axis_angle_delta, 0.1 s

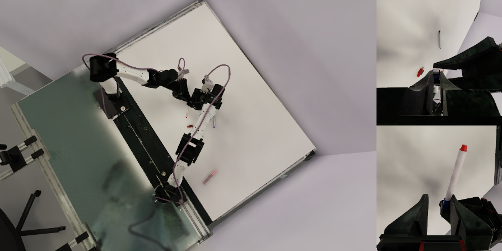R 335 12 100, -20 63 -75, -69 45 57, 36. L 335 41 103, 57 -60 -56, 41 -38 83, 13. Camera 129 -266 1318, 10 15 -98, 84 -55 0

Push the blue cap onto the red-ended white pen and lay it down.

right position: -1.0 -0.9 0.3; rotation: -0.64 0.76 -0.11 3.7
left position: 1.7 1.5 -0.2; rotation: 0.28 -0.18 0.94 6.0; gripper: 0.0
